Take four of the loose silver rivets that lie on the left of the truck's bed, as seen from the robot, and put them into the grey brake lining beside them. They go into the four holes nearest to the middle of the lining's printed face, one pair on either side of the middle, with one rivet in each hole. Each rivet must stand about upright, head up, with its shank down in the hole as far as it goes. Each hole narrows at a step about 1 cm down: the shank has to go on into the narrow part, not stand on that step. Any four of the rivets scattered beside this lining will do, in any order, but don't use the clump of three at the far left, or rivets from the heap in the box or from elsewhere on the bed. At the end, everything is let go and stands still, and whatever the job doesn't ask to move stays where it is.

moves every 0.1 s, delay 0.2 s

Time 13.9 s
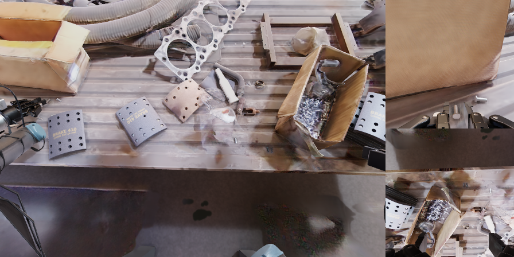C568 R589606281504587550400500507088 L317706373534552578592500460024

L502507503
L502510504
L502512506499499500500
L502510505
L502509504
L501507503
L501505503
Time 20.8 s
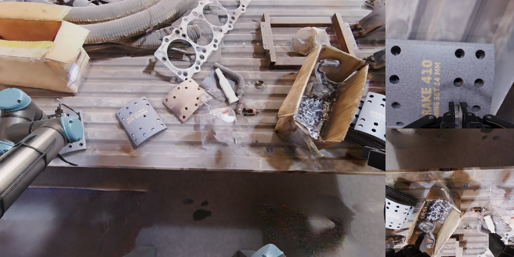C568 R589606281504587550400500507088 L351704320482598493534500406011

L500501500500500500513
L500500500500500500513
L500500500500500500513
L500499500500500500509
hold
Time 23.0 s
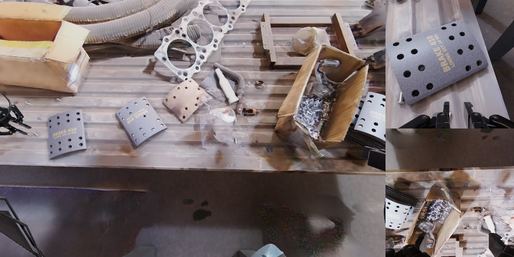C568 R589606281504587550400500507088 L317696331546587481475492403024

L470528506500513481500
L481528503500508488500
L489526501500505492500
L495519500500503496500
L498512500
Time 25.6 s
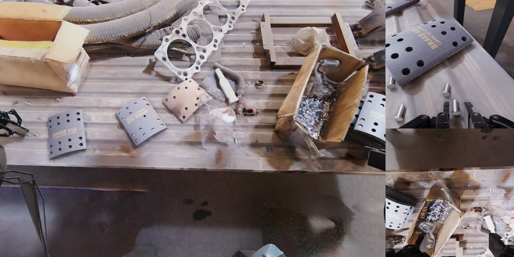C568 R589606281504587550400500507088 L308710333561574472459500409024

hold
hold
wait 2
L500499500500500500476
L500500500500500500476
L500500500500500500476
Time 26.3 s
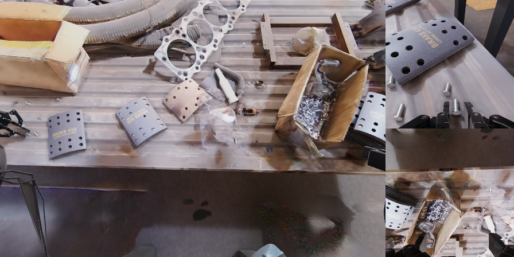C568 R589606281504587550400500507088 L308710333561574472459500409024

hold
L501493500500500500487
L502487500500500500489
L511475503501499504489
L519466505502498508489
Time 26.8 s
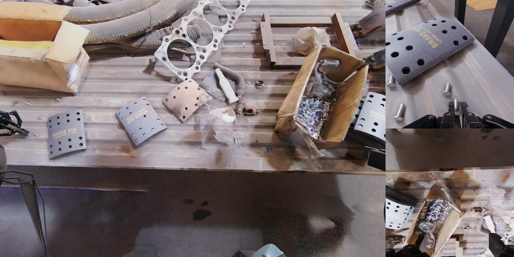C568 R589606281504587550400500507088 L308710333561574472459500409011

L532464508504496519490
L541465510507494529490
L549471511509492540490
L554476512511490547490
L557482512512489552490
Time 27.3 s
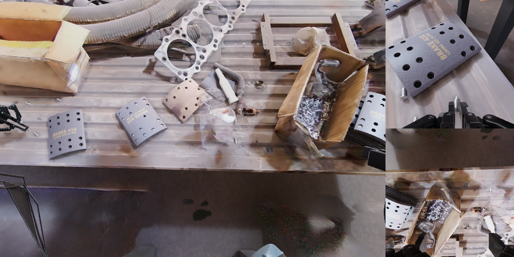C568 R589606281504587550400500507088 L314701336551582476462497408011

L558486512513488554490
L557490512514487555490
L557492512515487555490
L554495512514488552490
L551497511514489549490
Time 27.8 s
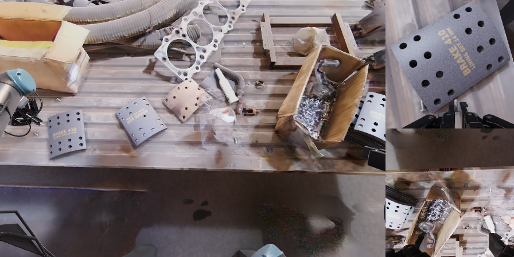C568 R589606281504587550400500507088 L331696340503599489476490404011

L546499510512491543490
L543502510510492538490
L538505509508494530490
L534509508506495523490
L526511506504497515490
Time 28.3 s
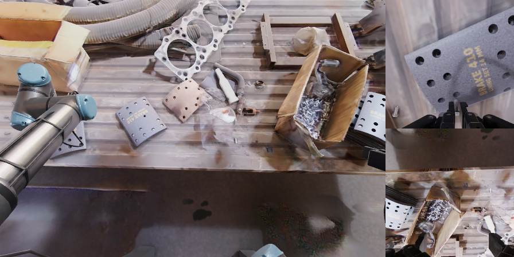C568 R589606281504587550400500507088 L347696344453588499492494401011

L519515504502498509490
L511513502501499505490
L506510500
L503507499
L501504499
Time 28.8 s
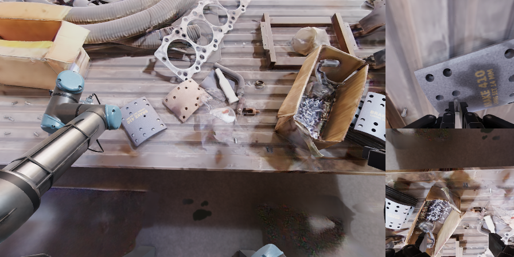C568 R589606281504587550400500507088 L354698346442582501495497400011

L500503499
L500503499
L499502499
hold
hold
hold
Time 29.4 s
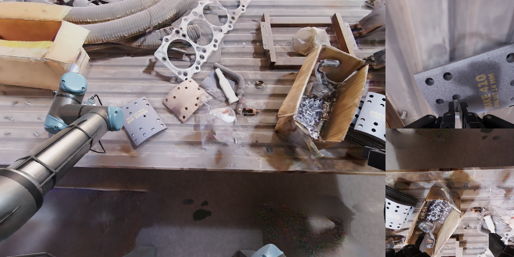C568 R589606281504587550400500507088 L354699346442581500495497400011

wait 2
L500503500
L500507499
L499509499
L499510499
L499509499
L499508500
L500506500
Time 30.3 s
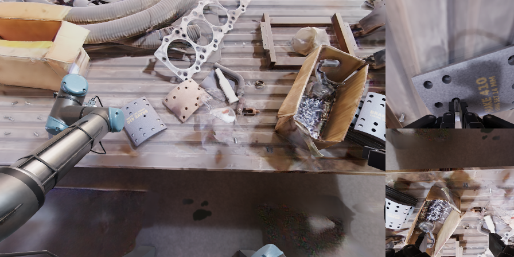C568 R589606281504587550400500507088 L354702346442581500495497400011

L500504500
L500502500
hold
hold
hold
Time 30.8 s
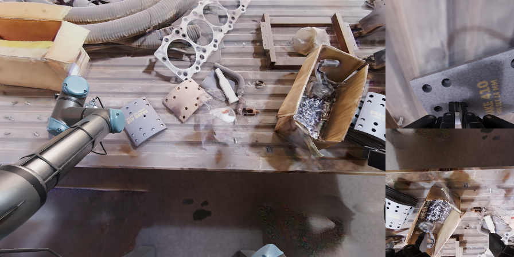C568 R589606281504587550400500507088 L354703346442581500495497400011

hold
L500499500500500502490
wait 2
L501500500500500501514
L500500500500500500513
L500500500500500500513
L500500500500500500513
L500500500500500500509
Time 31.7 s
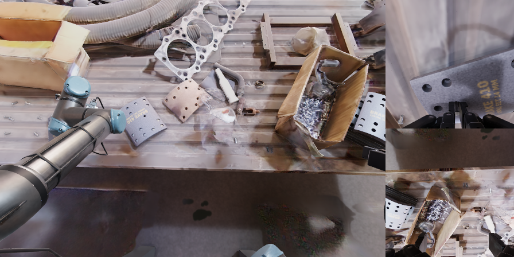C568 R589606281504587550400500507088 L354703346440580500495497400014

hold
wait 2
L498494500
L496489499499500499500
L488483498497502492500
L481477497496504486500
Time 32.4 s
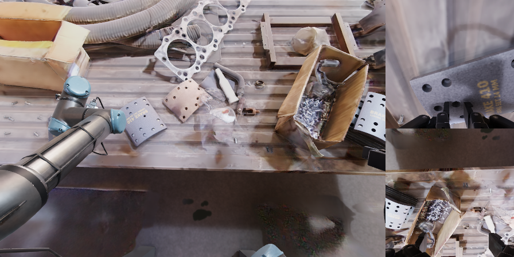C568 R589606281504587550400500507088 L354703345440580500495496400024

L471477495492508475500
L463478493490511466500
L457481491487514458500
L453484490486516452500
L451487489485517448500
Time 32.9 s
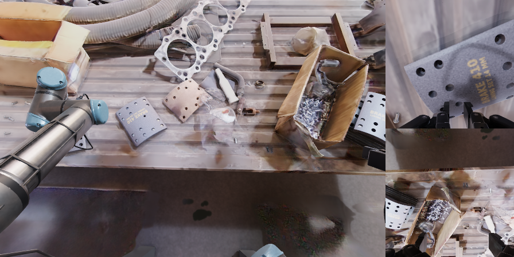C568 R589606281504587550400500507088 L346698344460591496487490401024

L450491488484517446500
L450495487484517445500
L450498486485517445500
L452502486486515448500
L455505486487514452500
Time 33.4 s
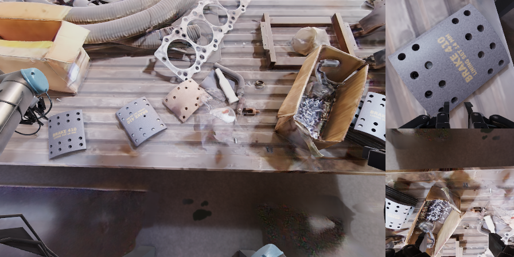C568 R589606281504587550400500507088 L333696340506598483465486407024

L460510487488512458500
L464514487489511463500
L471520488492508471500
L477525489494506478500
L485524491496504486500
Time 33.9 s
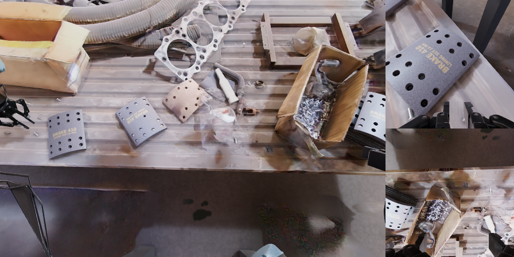C568 R589606281504587550400500507088 L319698337549580464446495416024

L491523493498502491500
L496516496499501495500
L498510498
L499505499
L499503500
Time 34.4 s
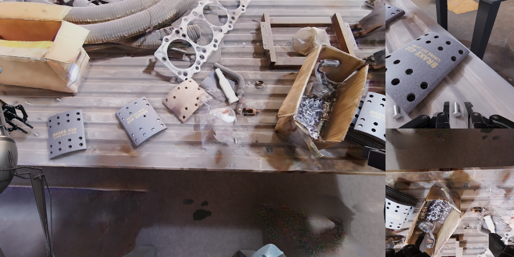C568 R589606281504587550400500507088 L315705334557572460443500418024

L499501500
hold
hold
hold
hold
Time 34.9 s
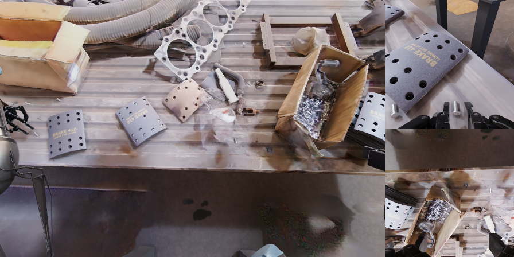C568 R589606281504587550400500507088 L315706334557572460443500418024

hold
L502504499
L503507498
L504511497500499500500
L505510498
L504509498
L503508499
L502505499
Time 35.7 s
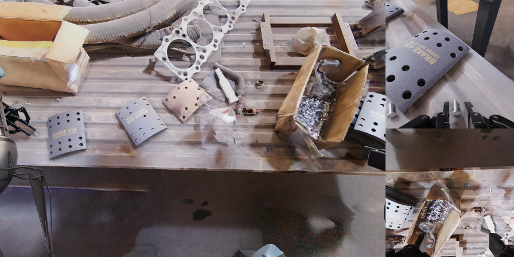C568 R589606281504587550400500507088 L316709333558571461444500417024

L502503500
hold
hold
hold
hold
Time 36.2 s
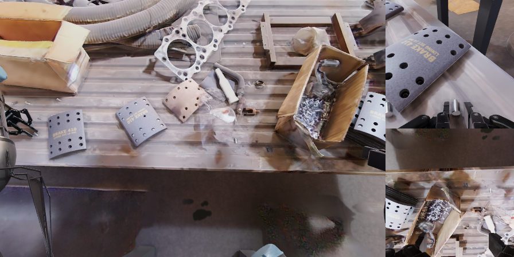C568 R589606281504587550400500507088 L316711333558571461444500417024

hold
hold
hold
hold
hold
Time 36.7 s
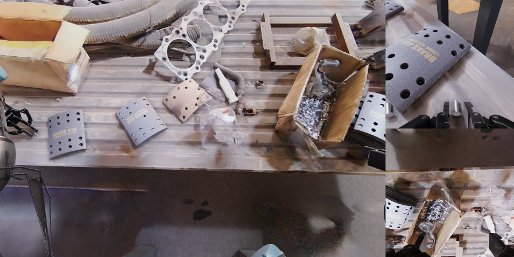C568 R589606281504587550400500507088 L317710333558572461444500417024

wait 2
L500500500500500500476
L500500500500500500476
L500500500500500500476
hold
L501493500500500500488
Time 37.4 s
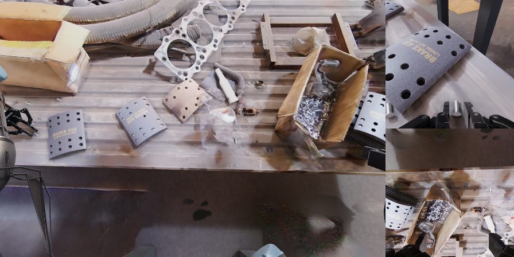C568 R589606281504587550400500507088 L317710333558572461444500417018

L502486500500500500489
L511475498501499504489
L519466496503497508489
L531465493506493520490
L540466490510490529490
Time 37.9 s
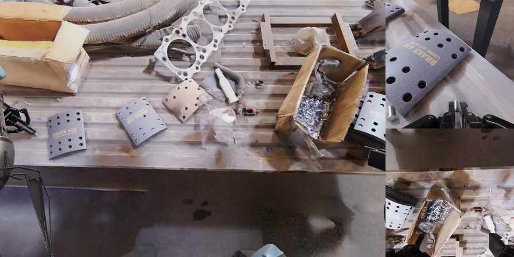C568 R589606281504587550400500507088 L318707333557572461444500417011

L548471488513487539490
L553477486515485546490
L555483484517483550490
L556487484518482553490
L555491484519482553490
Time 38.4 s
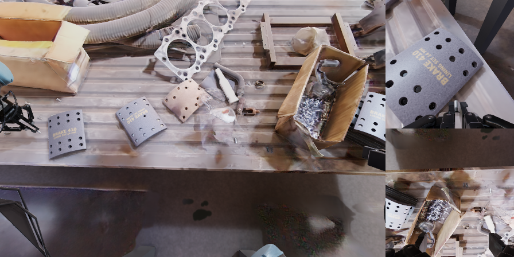C568 R589606281504587550400500507088 L329698332534590473454491412011

L554493484519482554490
L551496485518483551490
L548498486518484548490
L544500488516486542490
L541503489514487537490
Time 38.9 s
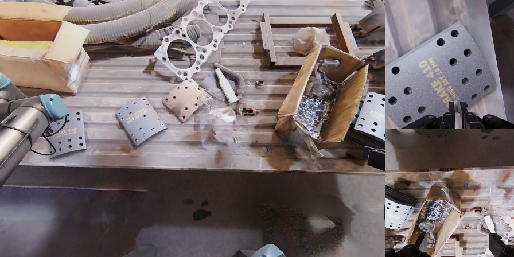C568 R589606281504587550400500507088 L347695327478597493479488403011

L536506490511490529490
L533510491509492523490
L525512494506495515490
L518513495504497509490
L511510497502499505490
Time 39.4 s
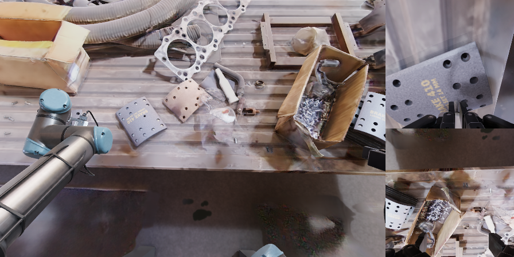C568 R589606281504587550400500507088 L359697324448585499493495400011

L506508498
L503506499
L501504499
L500503499
hold
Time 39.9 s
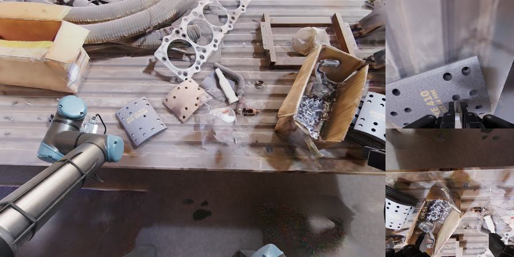C568 R589606281504587550400500507088 L362699324444583500494497400011

hold
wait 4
L500503500
L499506500
L499508500
L499510500
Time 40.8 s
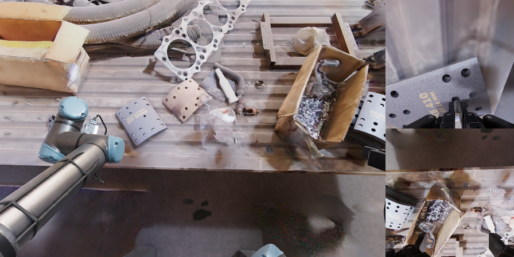C568 R589606281504587550400500507088 L362700323444583500494497400011

L499509500
L499508500
L499506500
L499504500
L499503500
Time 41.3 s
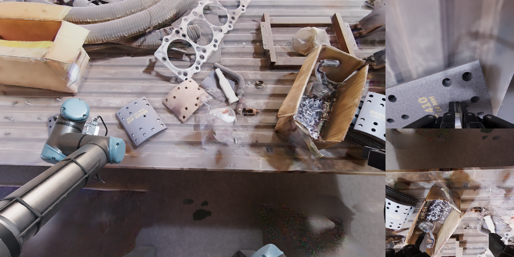C568 R589606281504587550400500507088 L361703323444583500494497400011

L500502499
L500501499
hold
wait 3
L500499500501500500514
L500499500500500500513
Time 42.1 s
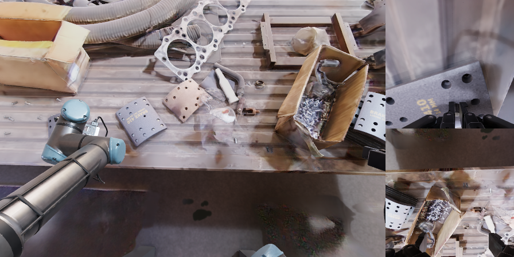C568 R589606281504587550400500507088 L361704323444583500494497400011

L500499501500500500513
L500499501500500500513
L500499501500500500509
hold
hold
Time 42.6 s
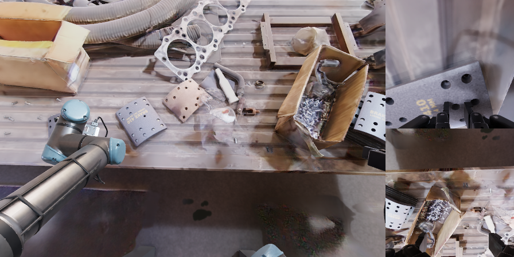C568 R589606281504587550400500507088 L361704323444583500494497400024

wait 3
L499495500
L499490500
L495477500500500496540
L491467500499500492540
L481457501499499485540
L472450502499499478540
